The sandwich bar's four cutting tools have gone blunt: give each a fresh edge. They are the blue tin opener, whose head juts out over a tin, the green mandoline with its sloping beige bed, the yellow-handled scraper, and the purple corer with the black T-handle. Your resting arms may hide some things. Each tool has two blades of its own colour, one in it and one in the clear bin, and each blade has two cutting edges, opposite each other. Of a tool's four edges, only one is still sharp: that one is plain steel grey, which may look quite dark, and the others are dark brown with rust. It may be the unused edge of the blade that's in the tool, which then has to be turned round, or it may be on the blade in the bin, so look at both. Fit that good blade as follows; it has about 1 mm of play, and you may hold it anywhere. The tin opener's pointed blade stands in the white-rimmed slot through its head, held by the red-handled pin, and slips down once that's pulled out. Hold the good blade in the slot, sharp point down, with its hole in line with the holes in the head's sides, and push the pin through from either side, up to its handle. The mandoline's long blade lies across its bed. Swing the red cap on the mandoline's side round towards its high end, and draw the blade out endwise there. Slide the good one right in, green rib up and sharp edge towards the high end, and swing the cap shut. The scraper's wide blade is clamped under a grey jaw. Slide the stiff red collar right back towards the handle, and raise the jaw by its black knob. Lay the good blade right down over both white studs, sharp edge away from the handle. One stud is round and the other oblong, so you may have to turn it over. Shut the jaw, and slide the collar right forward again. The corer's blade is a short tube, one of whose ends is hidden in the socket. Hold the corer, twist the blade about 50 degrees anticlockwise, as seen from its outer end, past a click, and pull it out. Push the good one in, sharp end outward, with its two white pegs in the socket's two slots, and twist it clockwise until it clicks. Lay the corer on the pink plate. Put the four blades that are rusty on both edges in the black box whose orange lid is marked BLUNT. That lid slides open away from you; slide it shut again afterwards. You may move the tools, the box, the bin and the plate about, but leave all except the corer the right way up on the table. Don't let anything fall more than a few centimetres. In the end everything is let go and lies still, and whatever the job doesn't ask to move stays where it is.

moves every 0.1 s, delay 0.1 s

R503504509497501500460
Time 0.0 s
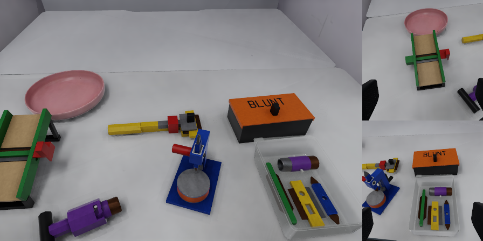C542 R563544282478548585598510519100 L422542277498549587600509497100

R505508519494502499460
R507508532491503499460
R508505541490503498462
R507502539492503498474
R505500541492502497490
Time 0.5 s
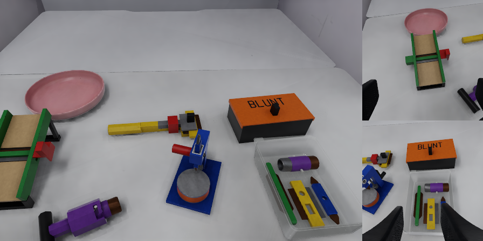C542 R564547289481557580598511516037 L422542277498549587600509497100

R503497543492502496500
R502494547492502496500
R501492534496502497500
R500495535497502497500
R498498538495501497500
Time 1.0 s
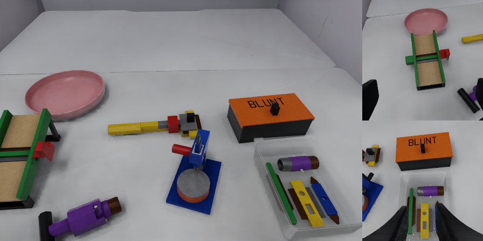C542 R565549305485570570599509512027 L422542277498549587600509497100

R497500546494500497500
R498498535497500498500
R497502534497499498500
R496506537496499498500
R495509544495499497500
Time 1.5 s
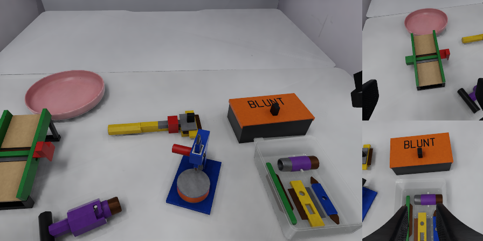C542 R564551318488578562599506512027 L422542277498549587600509497100

R497505533
R496507532498500498500
R495512534497499498500
R494516541496499497500
R495510531
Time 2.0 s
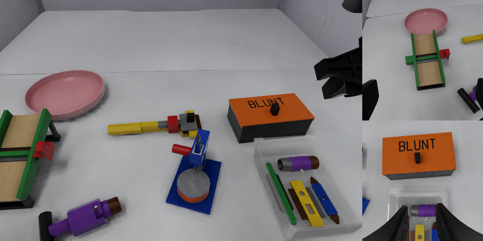C542 R562558331490584553599504512027 L422542277498549587600509497100

R495512529499499498500
R494516531498499498500
R492522537496499498500
R494515528
R494515525499499499500
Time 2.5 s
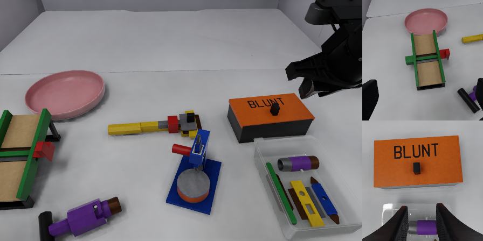C542 R561566341492588547599502513027 L422542277498549587600509497100

R495516524499499499500
R494517525499499499500
R495515523499499499500
R496509518
R496507516501499499500
